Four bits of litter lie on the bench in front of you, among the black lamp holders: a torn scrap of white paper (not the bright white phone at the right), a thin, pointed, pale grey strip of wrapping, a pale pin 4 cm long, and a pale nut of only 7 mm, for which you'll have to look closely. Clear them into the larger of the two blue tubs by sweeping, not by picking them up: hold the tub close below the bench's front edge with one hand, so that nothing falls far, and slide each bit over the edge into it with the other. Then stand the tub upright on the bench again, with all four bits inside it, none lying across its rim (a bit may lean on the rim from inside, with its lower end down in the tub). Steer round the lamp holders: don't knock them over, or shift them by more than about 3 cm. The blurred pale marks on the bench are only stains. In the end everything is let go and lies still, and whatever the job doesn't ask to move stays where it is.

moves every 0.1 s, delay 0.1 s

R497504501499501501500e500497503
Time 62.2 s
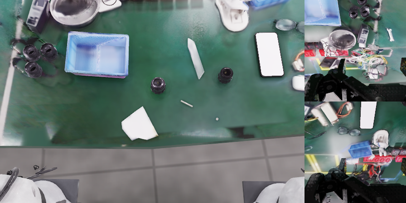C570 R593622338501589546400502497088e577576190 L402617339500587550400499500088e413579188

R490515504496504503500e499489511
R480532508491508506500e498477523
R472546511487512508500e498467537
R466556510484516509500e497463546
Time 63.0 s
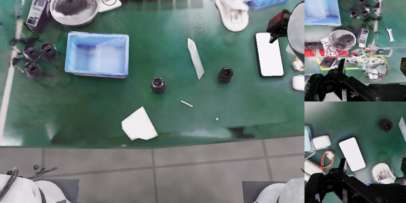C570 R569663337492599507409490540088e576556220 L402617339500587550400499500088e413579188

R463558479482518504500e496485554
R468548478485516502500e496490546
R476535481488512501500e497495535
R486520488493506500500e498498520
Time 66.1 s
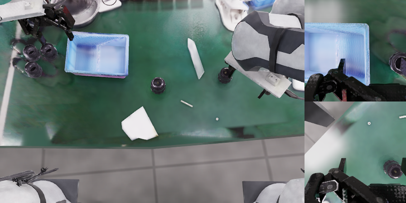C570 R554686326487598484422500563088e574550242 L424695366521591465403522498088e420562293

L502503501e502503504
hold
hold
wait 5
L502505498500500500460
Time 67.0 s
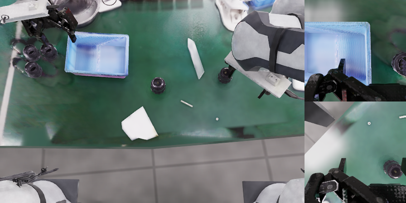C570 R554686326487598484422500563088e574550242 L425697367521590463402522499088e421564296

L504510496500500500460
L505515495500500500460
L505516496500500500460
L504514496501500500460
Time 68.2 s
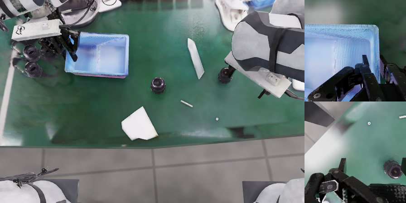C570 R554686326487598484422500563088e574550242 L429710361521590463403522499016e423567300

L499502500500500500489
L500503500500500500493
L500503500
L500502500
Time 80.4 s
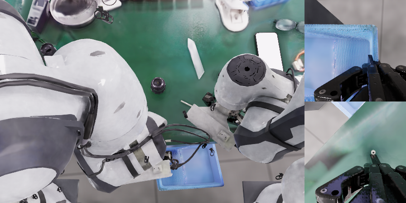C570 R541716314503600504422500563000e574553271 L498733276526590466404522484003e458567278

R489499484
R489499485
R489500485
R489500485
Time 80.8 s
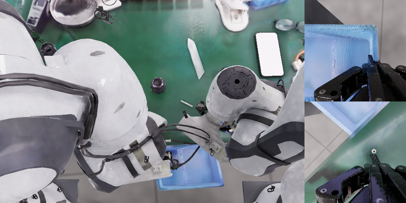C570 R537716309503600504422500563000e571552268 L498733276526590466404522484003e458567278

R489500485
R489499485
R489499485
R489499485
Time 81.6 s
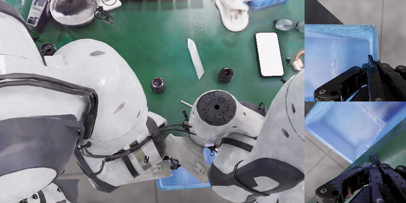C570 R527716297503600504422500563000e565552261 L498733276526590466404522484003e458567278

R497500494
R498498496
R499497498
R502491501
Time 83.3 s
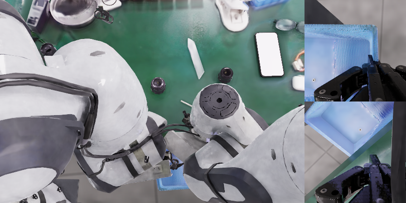C570 R528710302503600505420499560003e564551250 L498733276526590466404522484003e458567278

R494498529499496500500
R491500527499495500504 L496500499
R489501528500494499505 L492500499
R489501528500496500500 L491500500
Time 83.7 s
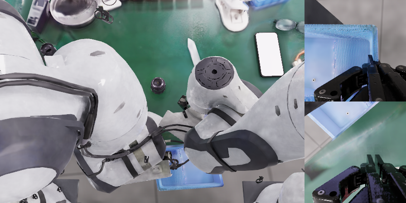C570 R525709313503600505416500555012e566552259 L497733276526590466404522484003e458567278

R493503529499497500500 L492498501
R496502527500497500500 L492498500
R496502526500498499500 L492498499
R497502515 L495499499
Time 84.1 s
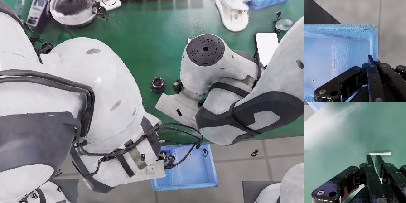C570 R523710326502600505414500550011e573554276 L493733276526591466404522484003e457566279

R497503511500498500500 L494498500
R498504511 L492498499
R499506511 L491498500
R499504506 L496499500
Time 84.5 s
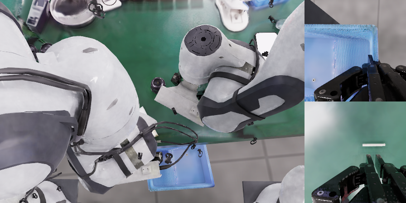C570 R522711330502600505413500549011e574556281 L490733276526591466404522484003e456566279

R499504502 L496499500
R499505500 L496499499
R499508501 L494499499
R499507501 L495498500
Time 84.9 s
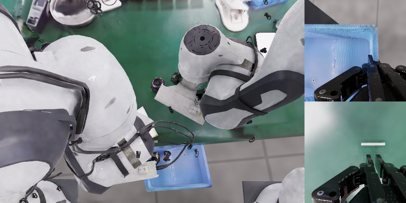C570 R522714331502600505413500549011e575558285 L488733276526591466404522484003e456566279

R499505501 L497498500
R498503500
R498503501
R498504501
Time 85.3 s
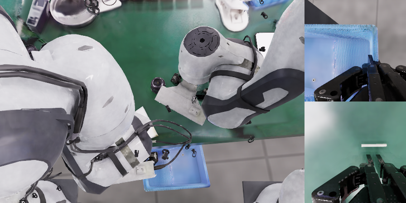C570 R522715331502600505413500549011e575559287 L488733276526591466404522484003e455566279

R499503501
hold
R500500500
hold
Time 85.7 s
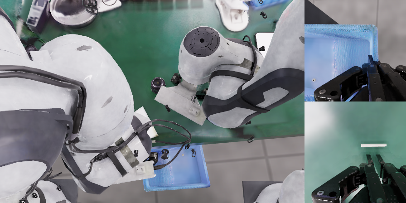C570 R522715332502600505413500549011e575559288 L488733276526590466404522484003e455565279

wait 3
Re500500501
R499501499e500501502
R499502499e500501502
Re500501502
hold
hold
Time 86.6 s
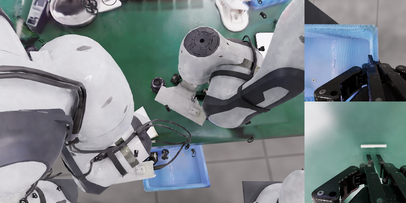C570 R522716332502600505413500549011e575560288 L488733276526590466404522484003e455565278

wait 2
R499500498
R498499497
R496499493500499500500
R495499491
R494499488500492499500
R493499486500486499500
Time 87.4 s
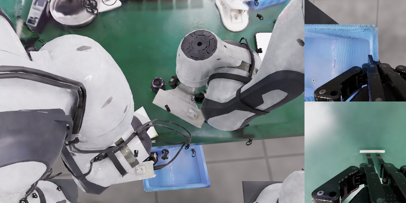C570 R520716329502600505410500544011e574559288 L488733276526590466404522484003e455565278

R493499484500485500500
R494499484500485500500
R496499483500486500500
R496499482500487500500
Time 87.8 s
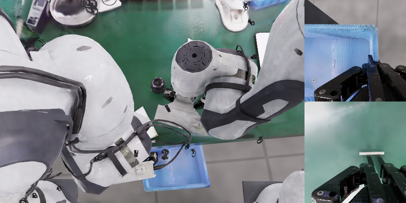C570 R516716322501600505402500522011e573559286 L488733276526590466404522484003e455565278

R497499481500489500500
R498499481501491500500
R500500500500500500500
R500500500500500500500
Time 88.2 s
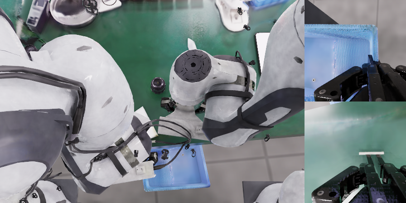C570 R515716318500600505401499511011e573558285 L488733276526590466404522484003e455565278

R504501512
R502501506
R501499502
R503499506
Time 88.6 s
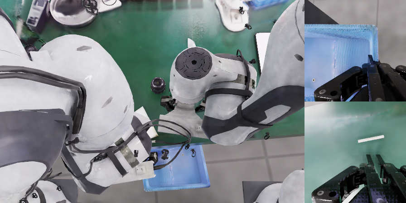C570 R515716319499600504401499512012e574559286 L488733276526590466404522484003e455565278

R503499507
R501499503
hold
hold
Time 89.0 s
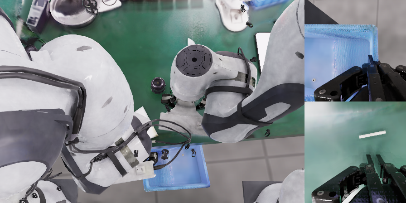C570 R516716321500600504401499512012e574559286 L488733276526590466404522484003e455565278

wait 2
R499500494500495500500e499499497
R498500484501484499500e497498494
R497500481501483499500e497497493
R499499490501492500500e498498495
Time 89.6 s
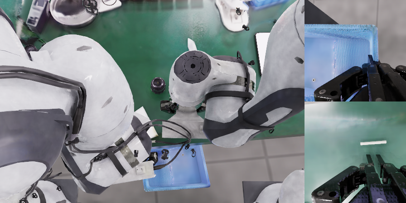C570 R515716317500600505400500497012e573558286 L488733276526590466404522484003e455565278

hold
R501500502
hold
hold
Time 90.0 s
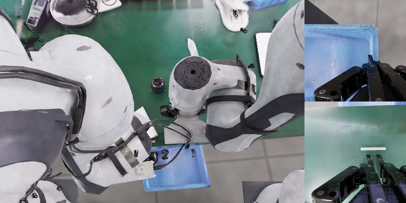C570 R515716315500600505400500493012e573558284 L488733276526590466404522484003e455565278

hold
R500500498
R500500496
R500500492
R501500490
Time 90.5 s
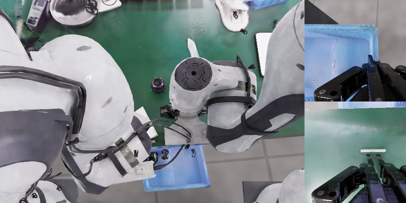C570 R515716314499600505400500493012e573558284 L488733276526590466404522484003e455565278

R501500488
R501499487
R501499486
R502500486
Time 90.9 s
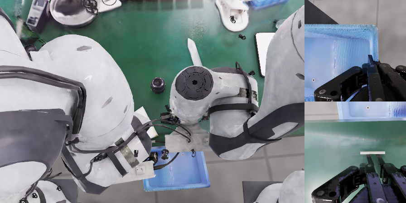C570 R515716309499600505400500493012e571557281 L488733276526590466404522484003e455565278

R501500487
R501500487500499500500
R501500486
R502500486
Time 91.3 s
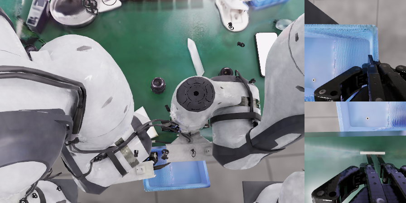C570 R516716304499600505400500492012e570556278 L488733276526590466404522484003e455565278

R501500486
R501500486
R502500486
R502500486
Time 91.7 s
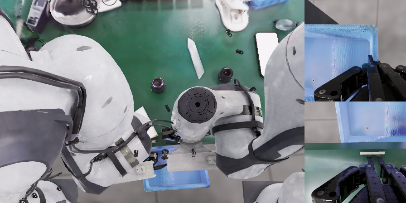C570 R516716299499600505400500492012e569555276 L488733276526590466404522484003e455565278

R501500491
R501500493
R501500494
R501498494
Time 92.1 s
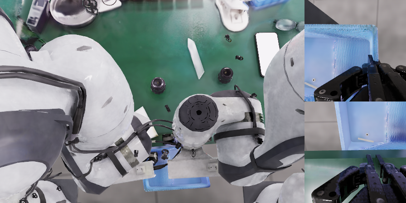C570 R516716295499600505400500492012e568554273 L488733276526590466404522484003e455565278

R501496497
R500491501e496494475
R501488501e523496497
R501491500e524498505
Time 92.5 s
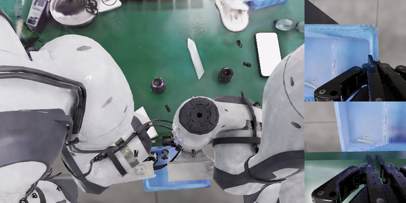C570 R516714294499600505400500492012e569553269 L488733276526590466404522484003e455565278

R501492502e522499508
R498493503e515499504
R499497502
hold
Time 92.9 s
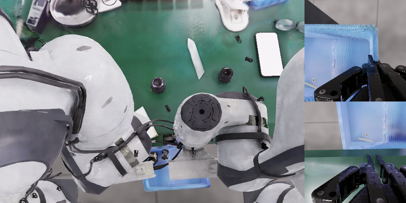C570 R516712294499600505400499492012e573553270 L488733276526590466404522484003e455565278

hold
hold
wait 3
R500500502e501500500
R498498506500502500500e501500502
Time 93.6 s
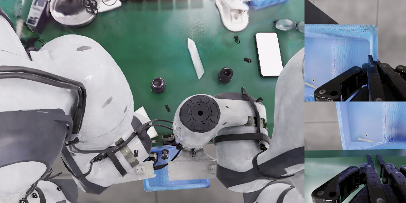C570 R516712295499600505400500492012e573553270 L488733276526590466404522484003e455565278

R496497512500505501500e502501503
R494496517500508501500e503501506
R493495521500510501500e504502508
R492494526500511501500e504502510
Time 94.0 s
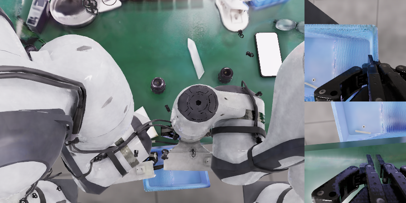C570 R515711301499600506400499501012e573553271 L488733276526590466404522484003e455565278

R493494530499513501500e504503511
R495495533498515501500e503504512
R496495535498516501500e502504513
R498495537498517501500e501505514
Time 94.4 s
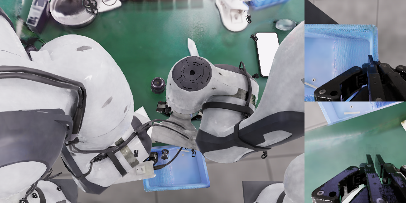C570 R512708314498600505403497523012e574554275 L488733276527590466404522484003e455565278

R500496538498518501500e501505515
R504498540498519500500e499506515
R507500540498519500500e496506515
R509501540497519499500e495507515
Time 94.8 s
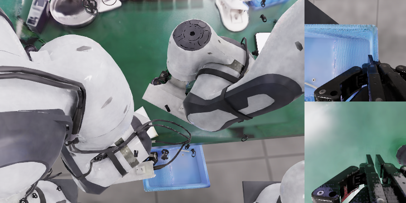C570 R513706331498600504413497549012e574556280 L488733276527590466404522484003e455565278

R512501540497519499500e494507514
R514501539498518499500e493507513
R516501538498517498500e492506511
R517500536498517498500e491506510
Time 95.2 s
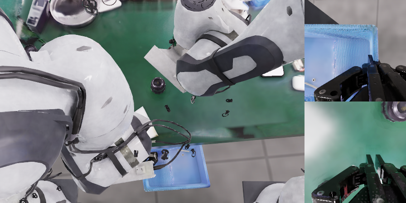C570 R519706349500600501430499572012e571558285 L488733276527590466404522484003e455565278

R516498536499516498500e490506509
R518498533500515498500e490505507
R518497529500514498500e490505506
R515496527500512499500e491505505
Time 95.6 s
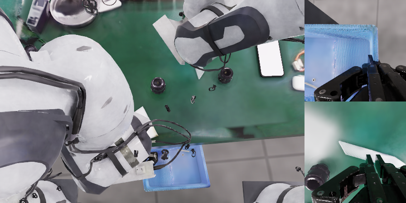C570 R527704365503600501452501588012e568561288 L488733276527590466404522484003e455565278

R514495525501510499500e491504504
R512496521501509499500e492504504
R509497515500507499500e493503503
R507498511500505499500e495503503
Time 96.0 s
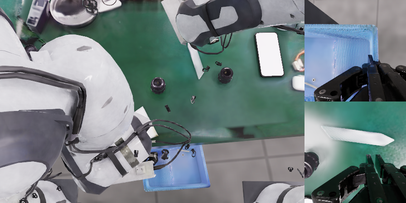C570 R532701374504600502464500593012e565562289 L488733276526590466404522484003e455565278

R504500506e496502502
R502502501e498501502
R501502499
R502502500
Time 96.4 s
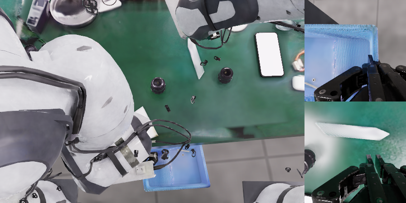C570 R533701376504600502466499594012e564562289 L488733276527590466404522484003e455565278

R502502500
R502502500
hold
hold
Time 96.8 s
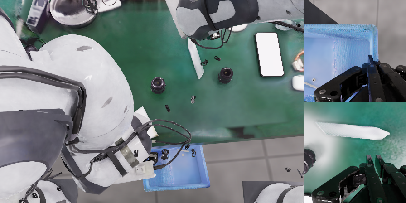C570 R533701376504600502466500594012e564562289 L488733276527590466404522484003e455565278

hold
hold
R500508500500500500540 L505500501
R500516500500500500540 L509500501
R499524501500500500540 L511501501
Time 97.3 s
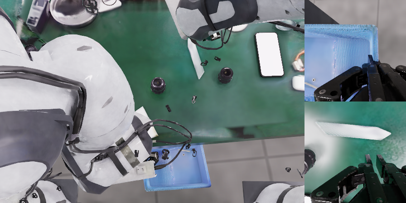C570 R533704376505600501466500594024e563563291 L490733276527590466404523483003e455566278

R499523501500500500540 L508501500
R499518501501500500536 L507500500
R500508501501500500527 L504500500
R500506500500500500519 L504500500
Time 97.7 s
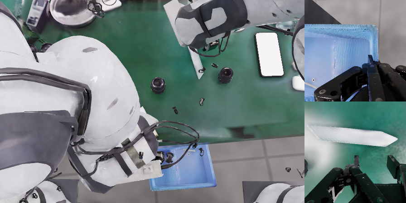C570 R533712376505600502465500594058e561567296 L493733276527590466404522483003e456566278

R500507500500500500510 L506500500
R500510500 L507500501
R499508501 L505500500
R500506500 L504501500
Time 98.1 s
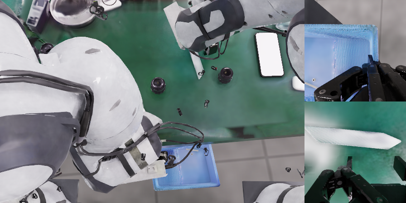C570 R533715376505600501465500594069e560568297 L495733276527590466404522483003e457567278

R500506500 L506500501
R500506500 L505500501
R499504501 L502500500
R499501501
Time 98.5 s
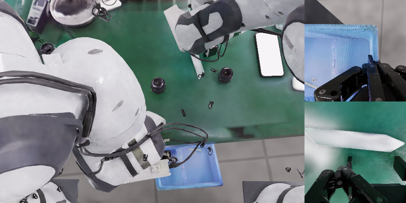C570 R533717376505600501465500594069e560569298 L497733276527590466404522483003e458567278

R500501500
R500502499
R500502500
hold
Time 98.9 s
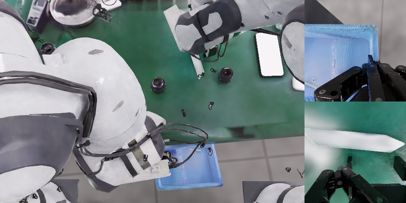C570 R533718376505600501465500594069e560570299 L497733276527590466404522484003e458567278

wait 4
R499500499
R498499499
R494499498
R492499498
R492499497500498500500
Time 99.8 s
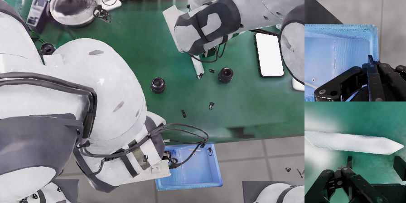C570 R531718375504600502465500594069e559570299 L497733276526590466404522484003e458567278

R494499497
R494500494500495500500
R493500491500492500500
R492499487500492500500
